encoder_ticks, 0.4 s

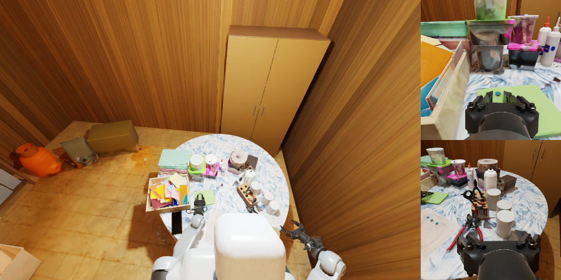R joints 83 -73 -85 117 4 -29 -78, 294 -459 199, 76 28 -59, 37 -93 3, 89. L joints 60 -78 -3 -87 -20 15 -28, 572 121 26, 91 2 -41, 2 -100 1, 28. Camera -45 54 1334, 69 -1 -72, 0 -100 1
2992,1212,1082,3379,2091,1717,1160,89,2730,1165,2016,1057,1817,2217,1724,28

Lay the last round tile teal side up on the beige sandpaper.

2992,1212,1082,3379,2091,1717,1160,89,2716,1180,2038,1071,1799,2205,1713,29
